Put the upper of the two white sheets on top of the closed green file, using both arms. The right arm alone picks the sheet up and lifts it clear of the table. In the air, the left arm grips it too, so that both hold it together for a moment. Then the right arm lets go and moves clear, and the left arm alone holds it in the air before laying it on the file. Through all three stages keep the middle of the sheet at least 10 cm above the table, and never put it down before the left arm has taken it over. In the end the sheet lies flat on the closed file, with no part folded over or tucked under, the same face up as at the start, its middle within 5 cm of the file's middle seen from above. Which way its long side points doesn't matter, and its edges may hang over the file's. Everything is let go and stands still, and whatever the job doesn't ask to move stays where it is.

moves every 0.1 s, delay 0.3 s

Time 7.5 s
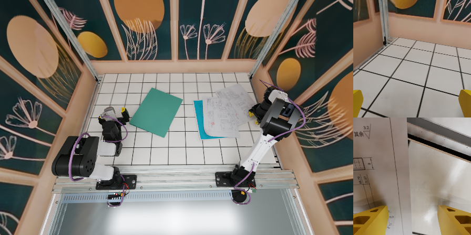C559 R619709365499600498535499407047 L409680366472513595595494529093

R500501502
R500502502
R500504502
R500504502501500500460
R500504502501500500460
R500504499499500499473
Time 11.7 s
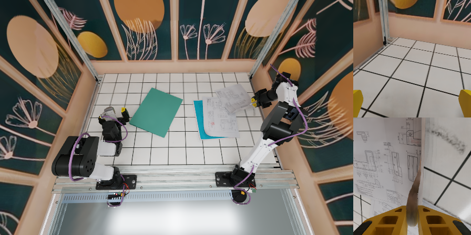C559 R611684383480591536528540413008 L409680366472513595595494529093

R491435532526498503492 L504492501501499497500
R487432534527497503492 L506488503501498494500
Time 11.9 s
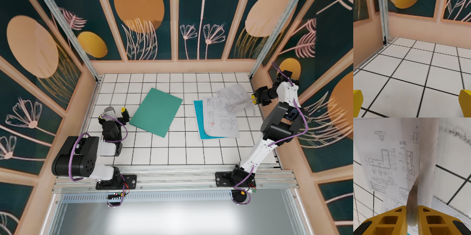C559 R611682385479589541527546415008 L409680366472514595595495529093

R484424540530497504492 L510483504500498491500
R486428535527497502492 L508481505501498492500
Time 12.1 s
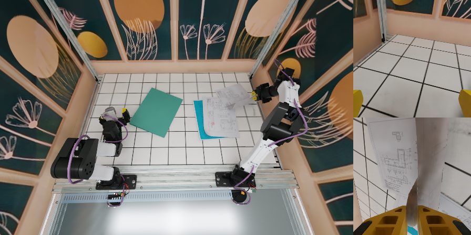C559 R610678389477585547524552418008 L410681366473516595596494528093

R484425535528496502492 L507481506501497492500
R484423534528496502492 L511484505498496489500
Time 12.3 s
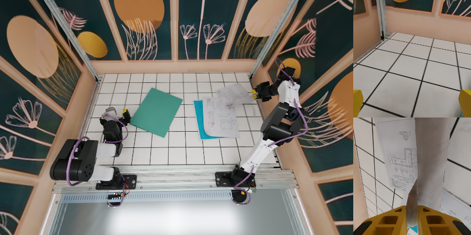C559 R610676392476582552522557421008 L411681365473518595596493528093

R486429529525496501492 L510488504498497491500
R485423531527496502492 L513479505499496488500
